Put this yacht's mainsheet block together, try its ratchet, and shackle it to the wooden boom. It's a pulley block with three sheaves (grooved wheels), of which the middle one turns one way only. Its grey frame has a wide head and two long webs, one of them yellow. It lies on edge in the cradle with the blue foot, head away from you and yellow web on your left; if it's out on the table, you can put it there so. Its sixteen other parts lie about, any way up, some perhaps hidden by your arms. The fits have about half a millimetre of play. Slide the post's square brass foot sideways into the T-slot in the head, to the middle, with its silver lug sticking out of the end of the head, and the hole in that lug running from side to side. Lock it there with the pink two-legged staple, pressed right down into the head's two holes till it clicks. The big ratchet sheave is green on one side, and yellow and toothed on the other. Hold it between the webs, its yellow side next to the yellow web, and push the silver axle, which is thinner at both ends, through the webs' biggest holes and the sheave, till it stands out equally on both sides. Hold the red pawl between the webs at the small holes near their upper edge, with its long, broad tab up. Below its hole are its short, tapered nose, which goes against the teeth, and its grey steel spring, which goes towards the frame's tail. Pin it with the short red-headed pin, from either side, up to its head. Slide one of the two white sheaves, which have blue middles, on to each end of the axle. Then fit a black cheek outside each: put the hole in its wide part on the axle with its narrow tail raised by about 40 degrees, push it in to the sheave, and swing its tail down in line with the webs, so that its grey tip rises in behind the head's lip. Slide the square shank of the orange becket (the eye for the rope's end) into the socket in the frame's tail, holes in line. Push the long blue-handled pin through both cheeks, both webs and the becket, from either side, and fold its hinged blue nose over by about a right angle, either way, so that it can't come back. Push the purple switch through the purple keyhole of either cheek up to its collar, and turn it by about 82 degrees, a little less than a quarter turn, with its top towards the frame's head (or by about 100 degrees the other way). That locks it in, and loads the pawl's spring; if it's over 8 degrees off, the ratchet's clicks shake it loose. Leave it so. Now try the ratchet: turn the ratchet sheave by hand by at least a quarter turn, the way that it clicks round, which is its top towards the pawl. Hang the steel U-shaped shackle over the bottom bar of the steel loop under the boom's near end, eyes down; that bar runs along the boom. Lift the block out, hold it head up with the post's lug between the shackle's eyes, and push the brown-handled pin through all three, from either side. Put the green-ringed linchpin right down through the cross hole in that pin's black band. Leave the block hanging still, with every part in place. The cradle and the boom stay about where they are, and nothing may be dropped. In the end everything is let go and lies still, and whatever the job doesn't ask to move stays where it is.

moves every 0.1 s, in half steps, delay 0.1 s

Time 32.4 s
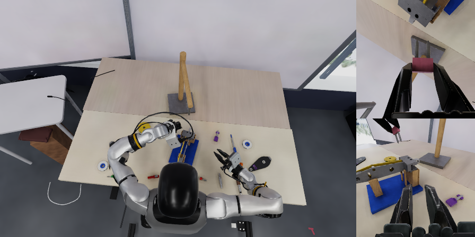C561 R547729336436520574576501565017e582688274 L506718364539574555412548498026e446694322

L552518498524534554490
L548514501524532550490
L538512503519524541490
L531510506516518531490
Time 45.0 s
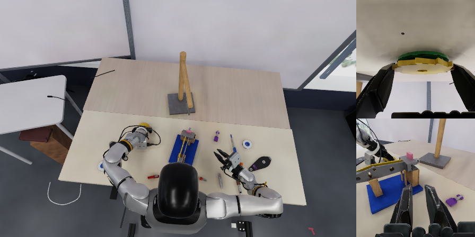C561 R547729336436520574576501565016e582688274 L459758380500577564400499500070e439701316

L506446500
L508474499
L504490502
L502490504
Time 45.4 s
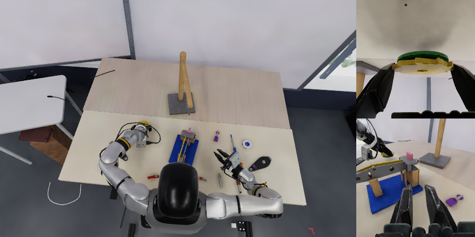C561 R547729336436520574576501565016e582688274 L459752380500577564400499501070e437698315

L502490506
L502490506
L502492504
L500494502
L500496502
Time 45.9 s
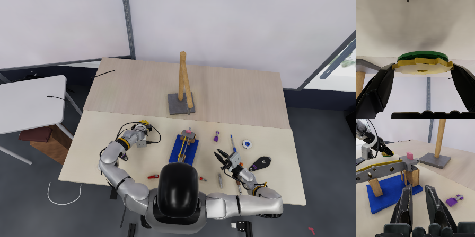C561 R547729336436520574576501565016e582688274 L460751380500576565400500500070e437698315

hold
hold
hold
hold
R476490502505492508540 L515490487493500488490
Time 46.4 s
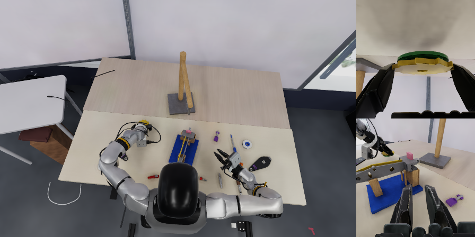C561 R547729336436520574576501565016e582688274 L460750380501576565400501500070e436697315

R454478503509484515540 L532478476488498475490
R420462504518470529540 L559462456479498457490
R400450503525460536532 L580452442472498444490
R390442506527456540520 L589444433467498436490
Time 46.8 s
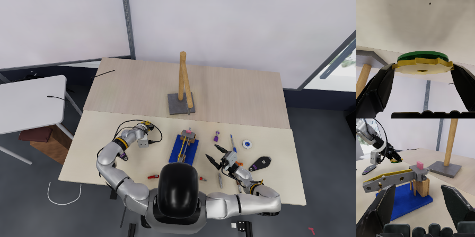C561 R538725336426507567567505574067e582692277 L465746376511580559401517497070e435695313

R396442508529458538507 L595442431465498432490
R412452506523464534500 L595440431467498432490
R430462505518472527500 L595440431467498432490
R454472505513482517500 L591442429465496432490
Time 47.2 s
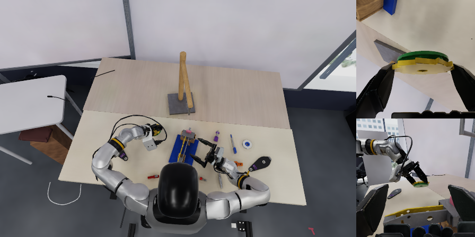C561 R519716337413479545545505589080e579704285 L480735365541579545415551488070e432692310

R468478504511486513500 L589442429465496432490
R484486503507492508500 L589440431465496432490
R492490503 L589436431465496432490
R496492502 L585438434467496434490
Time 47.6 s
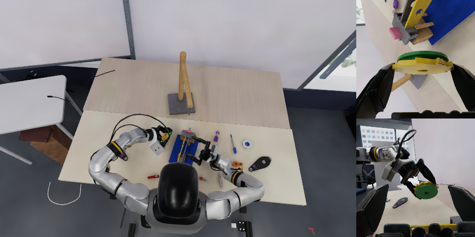C561 R514714337412471537538504592080e577708289 L495724354569565532441576473070e429692308

R496492500 L582440436467496436490
R496492500 L566450447472496448490
R496492500 L555458456477498456490
R498492500 L540472467482500469490e502526502
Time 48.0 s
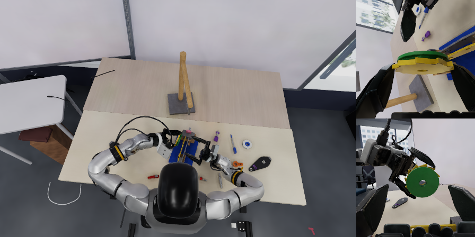C561 R514714337412471537538503592080e577708289 L507714344587542526471586458070e429694307

R498494500 L528482474486500477490e502524502
L515488487493500486490
L507494491498500494490
L506500494
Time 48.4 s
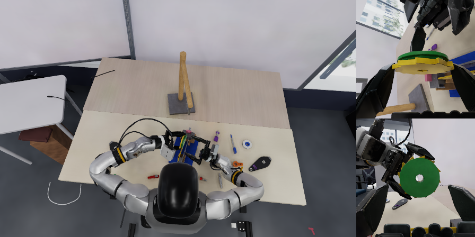C561 R514713338412470537538503593080e577708289 L511711341591533525481586452070e429696307

L504502494
L504502494
L504502494
L504502494
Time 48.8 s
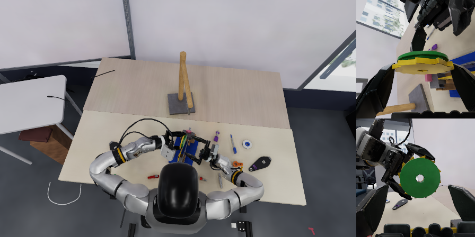C561 R514713337412470537538503593080e577708289 L512710341591533525482586452070e429697307

L502502496
hold
hold
hold
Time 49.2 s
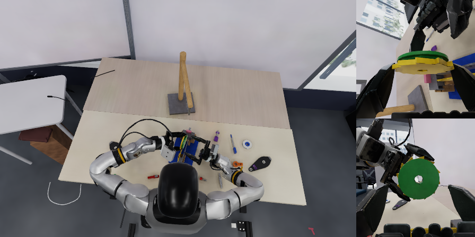C561 R513713337412470537538503593080e577708289 L512711341591533524482586452070e429697307

hold
R488498505
R479494510
R475494510
R482496505
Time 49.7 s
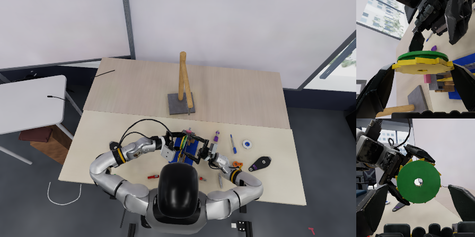C561 R511712338412470536537503593080e576708290 L512711341592533524482586452070e429697307

R486498505
R486496505
R484496505502500500500
R484496505
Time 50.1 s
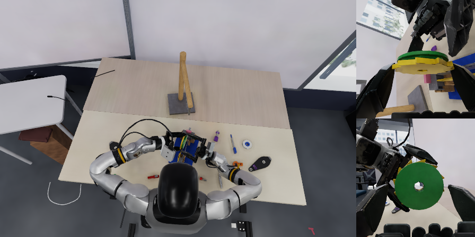C561 R509711340412470536537503593080e575709292 L512711341592533524482586452070e429697307

R486496505
R488496505
R492498503
R496500500
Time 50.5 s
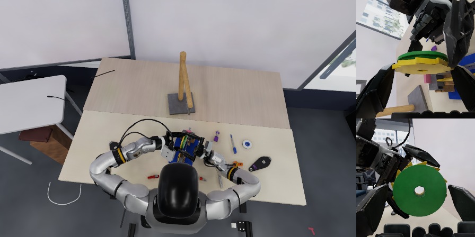C561 R507711340412470536537503593080e574709293 L512711341592533524482586452070e429697307

hold
hold
R496500500
R496498502502502502500
hold
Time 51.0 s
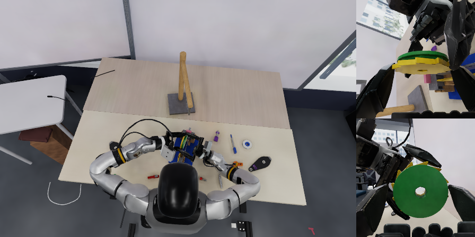C561 R506710340412470536537503593080e574709293 L512711341592533524482586452070e429697307

hold
R502500502500500500478
R502502502500500500478
R500500500500500500488
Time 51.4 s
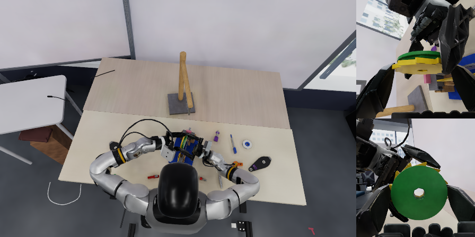C561 R506710341412469537538503592071e574710294 L512711340592533524482586452070e429697307

R500500500500500500489
R500500500500500500489
R500500500500500500489
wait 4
L500500500500500500514
L500500500500500500510
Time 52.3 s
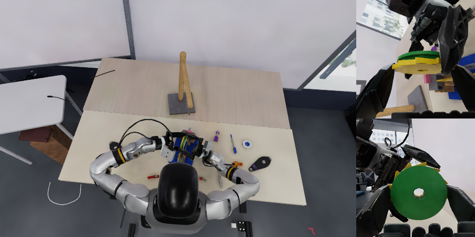C561 R506710341412469537538503592070e574710294 L512711340592532524482586452071e429697307

L500500500500500500507
hold
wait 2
L492496497
L482494495
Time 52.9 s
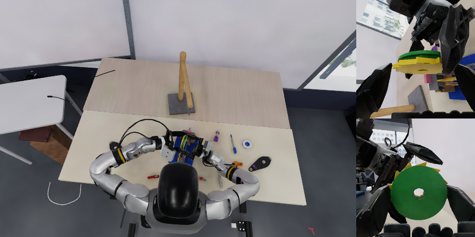C561 R506710341412469537538503592070e574710294 L512711341592532524483586452079e429697306

L467488490
L461484485
R522518496504506494490 L457480485502504502460
R542534493505512488490 L457478485506508506460
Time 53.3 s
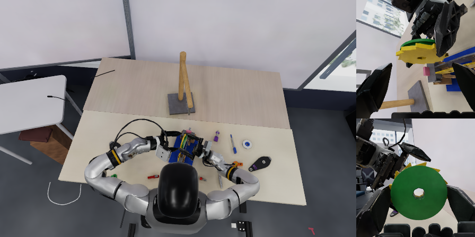C561 R506711341412469537539503592070e574710293 L506709340591533525482586452072e426693302

R522536492511520481490 L457476489513510511470
R489524493514522477490 L456476495517508515489
R449504494515520479490 L458476497519510517500
R425490493511514483490 L460478499519510519500
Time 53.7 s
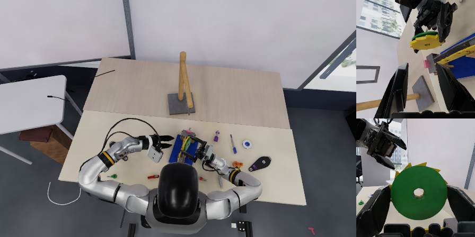C561 R509716341414477546549493587070e575710291 L498705338590538523473588460035e423688296

R430482497507510489490 L466480498522512520500
R446484498505506492490 L468482498524512522500
R472492500502504496490 L472486498530512528500
R488496499 L472490500532514532500
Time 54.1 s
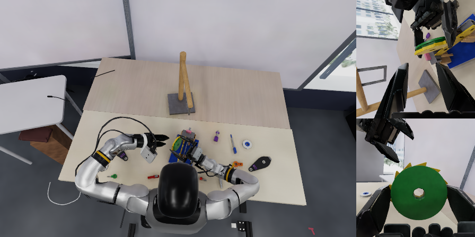C561 R498714340416481550553486583070e574710294 L493702337586546522460588474035e423684294

R496496498 L476492498539516537500
R498496496 L476494500543518541500
R498496496 L480498497550520547500
R498496498 L482500497552520548500
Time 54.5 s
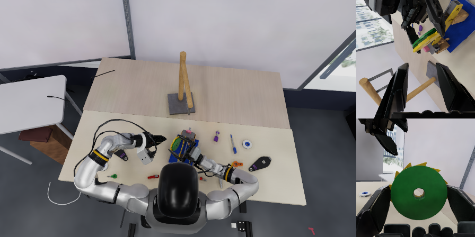C561 R497714340416482551554485583070e573710294 L489700336577558526440580501035e423682294

L490502495552522550500
L496504494552522550500
L510508495550522551500
L518512495550520551500e520510549
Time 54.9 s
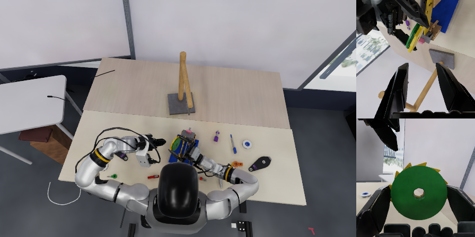C561 R497714340416481551553485583070e573710294 L489699335563568536423554534035e425681297

L532516496543516545500
L538518499539512537500
L530516502526506526500
L518518505515502519500
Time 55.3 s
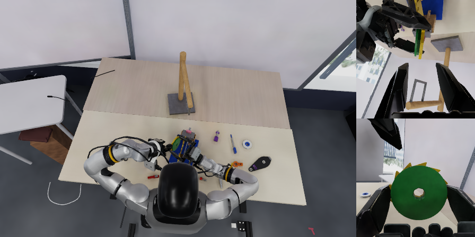C561 R497714340416481551553485583070e573710294 L496701333552571547420522555035e430682307

L504512506507498512500
L500506506504496506500
L496504506
L498504504
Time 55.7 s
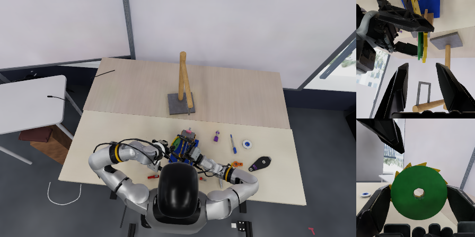C561 R497714340416481551553485583070e573710294 L497702333548571551419515557035e432682310

L498502504
L498502504
L498502504
L498502504
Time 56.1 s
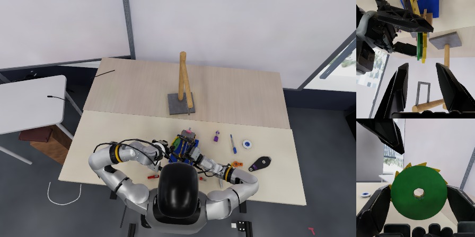C561 R497714340416481551553485583070e573710294 L497703333547571551418514556035e433682310

hold
hold
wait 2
L507510508
L511516513
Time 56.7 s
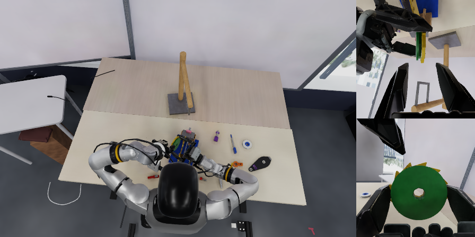C561 R497714340416481551553485583070e573710294 L497703333547571552418514556035e433683311

L513520515
L509516513502498502500
L509514511e506496506
L507512512e504494502
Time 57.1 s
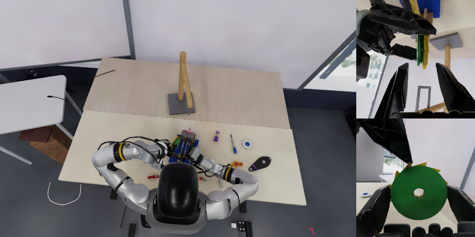C561 R497714340416481551553485583070e573710294 L500706335547571552418514556035e434684313

L507512510
L505508508
L504506506
L504506506
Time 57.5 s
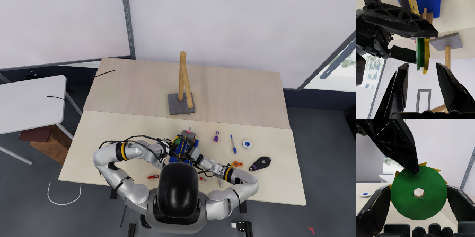C561 R497714340416481551553485583070e573710294 L501708337546571552418513555035e435684314

L504504504
hold
L500500500500500500470
L500500500500500500470
